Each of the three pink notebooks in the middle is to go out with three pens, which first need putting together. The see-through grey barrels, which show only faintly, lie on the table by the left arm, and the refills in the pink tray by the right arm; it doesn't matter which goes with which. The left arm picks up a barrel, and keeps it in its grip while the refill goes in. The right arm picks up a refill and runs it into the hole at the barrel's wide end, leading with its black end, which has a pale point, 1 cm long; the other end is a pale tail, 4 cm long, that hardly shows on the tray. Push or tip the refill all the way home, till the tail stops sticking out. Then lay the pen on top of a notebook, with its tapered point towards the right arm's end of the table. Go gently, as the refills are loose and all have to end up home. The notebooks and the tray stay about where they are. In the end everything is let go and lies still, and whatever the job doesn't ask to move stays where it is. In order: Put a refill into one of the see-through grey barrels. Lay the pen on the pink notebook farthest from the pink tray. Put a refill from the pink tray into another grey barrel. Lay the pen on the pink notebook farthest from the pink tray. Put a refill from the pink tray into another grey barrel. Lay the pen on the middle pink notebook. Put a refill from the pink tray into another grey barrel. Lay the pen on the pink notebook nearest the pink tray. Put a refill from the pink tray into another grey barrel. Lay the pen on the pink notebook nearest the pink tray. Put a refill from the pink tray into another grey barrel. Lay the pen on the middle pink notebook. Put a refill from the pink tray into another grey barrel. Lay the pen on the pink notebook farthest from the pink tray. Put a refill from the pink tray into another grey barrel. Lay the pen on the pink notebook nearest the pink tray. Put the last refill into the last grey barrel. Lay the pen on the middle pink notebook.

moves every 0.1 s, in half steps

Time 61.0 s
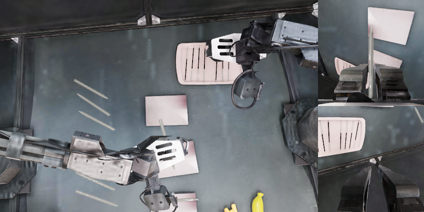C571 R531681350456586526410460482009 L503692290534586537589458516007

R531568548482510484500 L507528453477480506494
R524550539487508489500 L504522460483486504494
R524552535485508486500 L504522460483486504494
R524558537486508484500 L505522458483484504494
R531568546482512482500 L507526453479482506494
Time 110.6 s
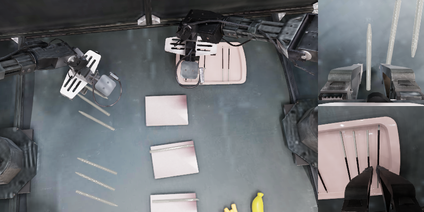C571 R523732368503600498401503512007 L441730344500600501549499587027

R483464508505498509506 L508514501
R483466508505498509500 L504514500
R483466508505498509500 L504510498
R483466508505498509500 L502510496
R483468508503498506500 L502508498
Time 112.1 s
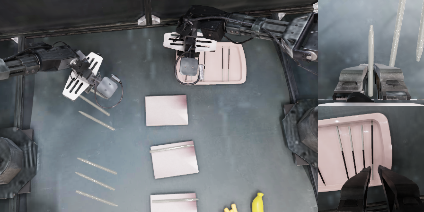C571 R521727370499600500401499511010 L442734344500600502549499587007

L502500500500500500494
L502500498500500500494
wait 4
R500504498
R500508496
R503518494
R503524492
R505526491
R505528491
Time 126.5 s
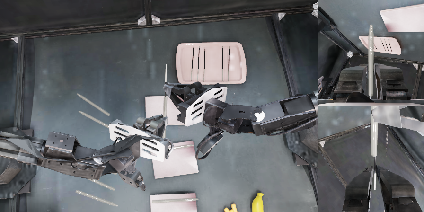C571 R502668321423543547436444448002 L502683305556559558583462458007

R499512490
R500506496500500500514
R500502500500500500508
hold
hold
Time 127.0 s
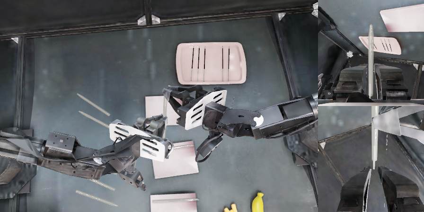C571 R502669320423543547436444447010 L502683305556559558583462458007

hold
hold
hold
R506496497
R513494493
R519488488
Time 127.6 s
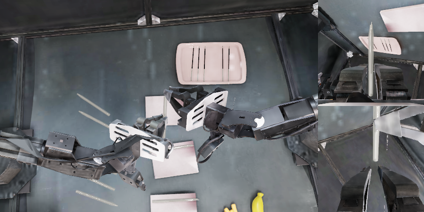C571 R503670319423544547436444448009 L502683305556559558583462458007

R521484488
R519484488
R519486492
R517488492
R515486492
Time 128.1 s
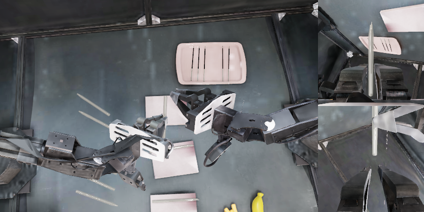C571 R506667317423544547436444448009 L502683305556559558583462458007

R515488492
R513490493
R509492495
R504494498
R504496500
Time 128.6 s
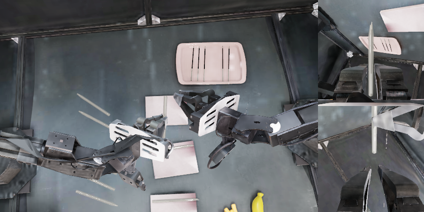C571 R508666316423544547436444448009 L502683305556559558583462458007

R504496500
R502496500
hold
hold
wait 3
R504500504494502501500 L500498500494496499494
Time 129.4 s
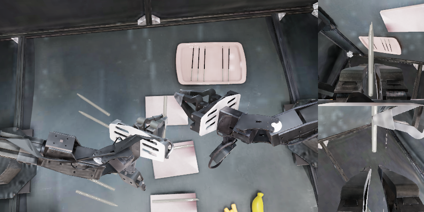C571 R509666316423544547436443448009 L502683305556559558583462459007

R507500513490504501500 L500498500488492499494
R515502532478510500500 L502498504478486500494
R521502549468518500500 L503496508468480498494
R527500567462522502500 L504500515464476500494
R530500574462522502500 L506506517464476500494
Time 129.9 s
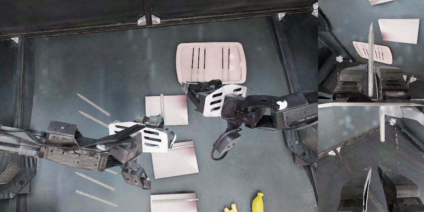C571 R513667324428553544432435466009 L501684306549570552587456477007

R524498557472516501500 L507506513474482499494
R526502559472516501500 L508510515476482501494
R527506561470518501500 L506516517473480503494
R523502561473518503500 L508514517478482502494
R525508563472520501500 L506520521478480502494
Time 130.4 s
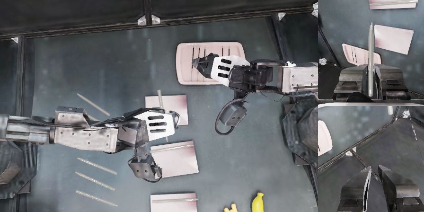C571 R520668337433562541428431487009 L501687309541580544590455498007

R527512563470520501500 L508524519473478503494
R525510561473520503500 L508522517478480502494
R523508563473522503500 L508522519477480504494
R525514563472522503500 L508526517475478503494
R523512561474522501500 L506524519477480504494
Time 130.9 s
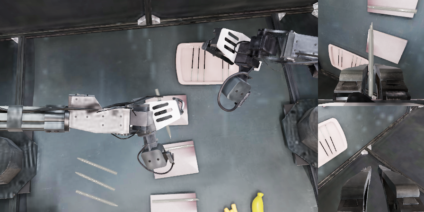C571 R528673350440570538427432510009 L500693313532588535590460518007

R523514565472524501500 L506524521477476504494
R523516565470526501500 L508528521473474505494
R518514554476522501500 L508522517479478504494
R513516548474524501500 L508524521477474506494
R509518541470528499500 L508530521475470507494
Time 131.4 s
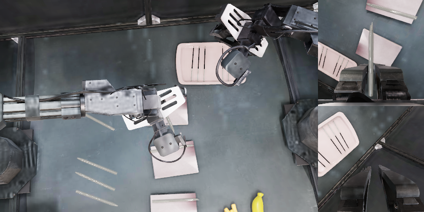C571 R533677360447578533430438534009 L500699317522594525587470540007

R510522537468534496500 L507536525473466509494
R505524529468538498500 L507536529473464511494
R498524514468536496500 L507534527472462513494
R495524508468536496500 L505534527472462513494
R495524506470538495500 L507534527476462513494
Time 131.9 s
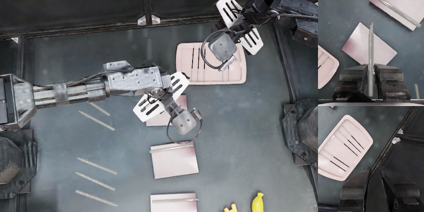C571 R535684363458587526440452564009 L500708322506599510574489566007

R495524508472538495500 L507534527479462512494
R497524508475538493500 L507534527485460506494
R497524508475540493500 L507532529490458503494
R495522508477540491500 L509532529496456500494
R495522508477540491500 L509532527498456498494
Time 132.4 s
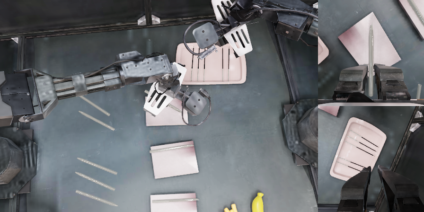C571 R536690362472594518460471587009 L500717328498600502549499587007

R495522508479540492500 L509528525498456496494
R497524508479540492500 L509526525498456496494
R495522508482542496500 L508522521500454496494
R495522508486544498500 L508518517500454498494
R493522507490546503500 L507518511500456498494
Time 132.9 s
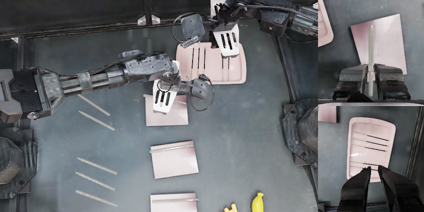C571 R536696362482598512488485598009 L500723331498600501516499599007

R495522509491546507500 L507518507500458496494
R497524508491546507500 L507520509500468496494
R499528506491546507500 L501528506498476498494
R500530504489546507500 L498530504498488500494
R499532506489546507500 L500528504498494500494
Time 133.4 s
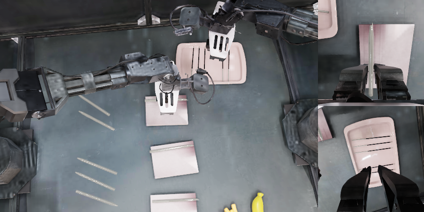C571 R535701361482598512522492597009 L501728332500600502497498600007

R499532506491546507500 L500520502
R499530506491546507500 L500514502
R500530504491546507500 L498508502
R500530504491544505500 L498504502
R499522506494530503500 L498504502
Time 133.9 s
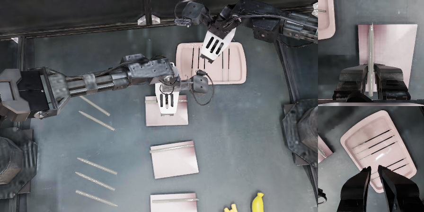C571 R535707361482598512553499585009 L502730332499600501497499600007

R499518506494526503500
R501518506493528505500
R501520506493530505500
R501518506493536505500 L500500504500498500514
R499518506491542505500 L500500500500500500514
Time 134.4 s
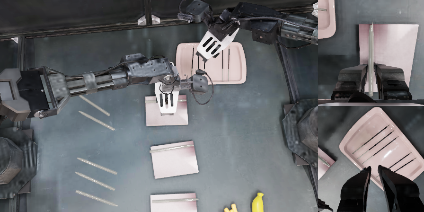C571 R534710361482598512570504571009 L501730332500600501496499600014

R499516506494534503500 L500498500500500500510
R501512506496526504500
R501508506498514502500
R501504506498508502500
R501502506
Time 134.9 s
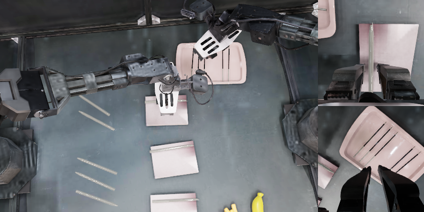C571 R534712361483598511579507561009 L501730332499600501496499600019

R501502506
R501502506
R501502506
R502502504
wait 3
L502492500
L502486500
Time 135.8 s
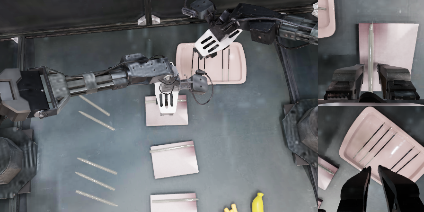C571 R534712361482598511580508560009 L501730332499600501496499600019

L502468500
L504448502502498496500
L502442502503484494500
L500444502503474494500
L488462499502464496506
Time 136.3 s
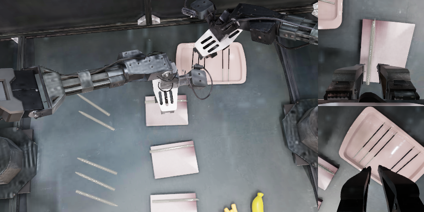C571 R534712361482598511580508560009 L499724332498600500484499599021

L480474496502460496506
L473484493502458496500
L467488492502458498500
L467490492502458498500
L465490492502456498500
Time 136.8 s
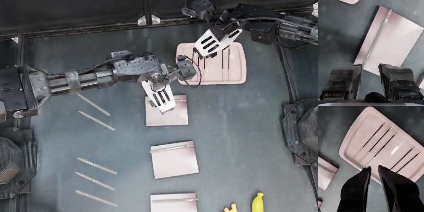C571 R534712361482598511580508560009 L493723330499600500451499587025

L464490494500456498500
L464492494500458498500
L462494494502458500500
L465492492502456498500
R500500500500504500500 L465494490502458498500
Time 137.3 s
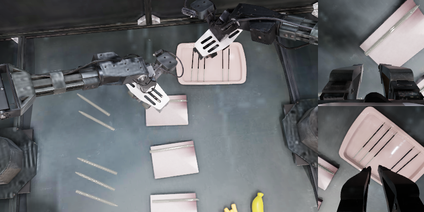C571 R534712361482598511580508559009 L486722328499600500423500564025

R500502500498508498500 L463494492502458500500
R500510500492520495500 L460496494502456500500
R500516500489532495500 L460498494502456500500
R496522504489538495500 L463498492502458500500
R496528504489540493500 L463498492500458500500
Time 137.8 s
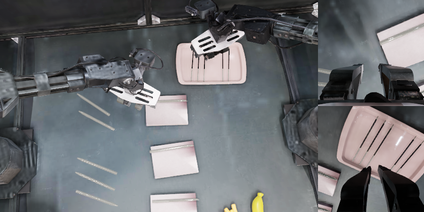C571 R535716361488599507591508540009 L479722325500600500406500533025

R496532504489542491500 L460500494500458500500
R496534504491542491500 L460500494500458500500
R496534502491540491500 L461500492502458502500
R496534502491540491500 L461500490502456502500
R496526504493538491500 L461502492502458502500
